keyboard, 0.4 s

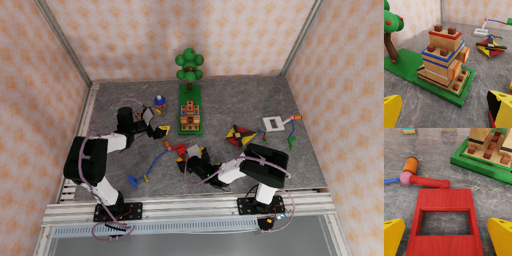R -9 925 412, -41 51 75, 87 -1 49, 92. L -134 825 543, 84 26 47, 50 -2 -87, 92. Camera 956, 0 85 52, 100 0 0

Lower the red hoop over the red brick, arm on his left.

R> a3 f8 w4
